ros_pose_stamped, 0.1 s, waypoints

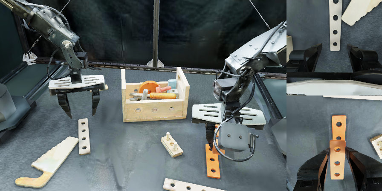R -73 -200 66, 3 -1 -100, 6 100 -1, 26. L 25 187 52, -1 0 -100, -38 93 1, 57. Camera -495 -67 480, 83 11 -55, 13 -99 0
right_pose: {position: {x: -0.0730, y: -0.1999, z: 0.0660}, orientation: {x: 0.028, y: 0.999, z: -0.007, w: 0.013}}
right_gripper: {position: 0.0263}
left_pose: {position: {x: 0.0247, y: 0.1870, z: 0.0522}, orientation: {x: 0.191, y: -0.982, z: -0.002, w: 0.004}}
left_gripper: {position: 0.0569}

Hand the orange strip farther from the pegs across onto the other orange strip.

right_pose: {position: {x: -0.0970, y: -0.1945, z: 0.0441}, orientation: {x: 0.026, y: 1.000, z: -0.007, w: 0.012}}
right_gripper: {position: 0.0153}
left_pose: {position: {x: 0.0246, y: 0.1871, z: 0.0515}, orientation: {x: 0.190, y: -0.982, z: -0.001, w: 0.004}}
left_gripper: {position: 0.0572}
